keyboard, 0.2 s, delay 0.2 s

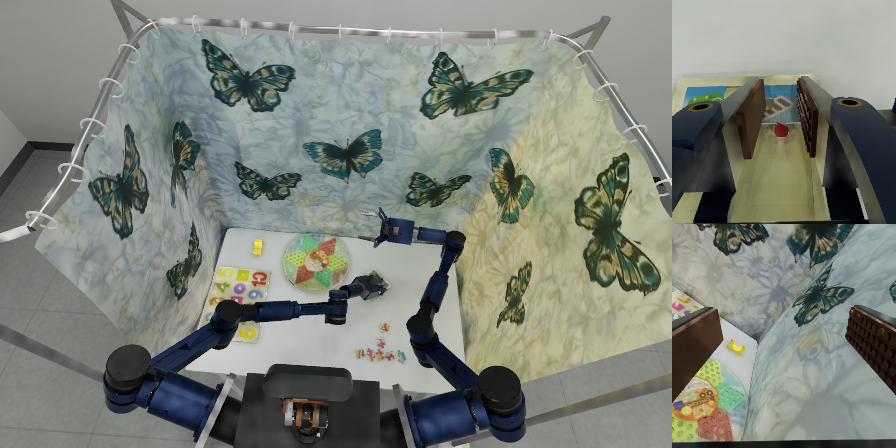R 102 1065 728, -99 1 17, 12 -66 74, 75. L 210 1366 653, 56 69 45, 63 0 -78, 21. Camera 1390, 1 82 57, 100 -2 0

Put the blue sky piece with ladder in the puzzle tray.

L> d1 s1 z17
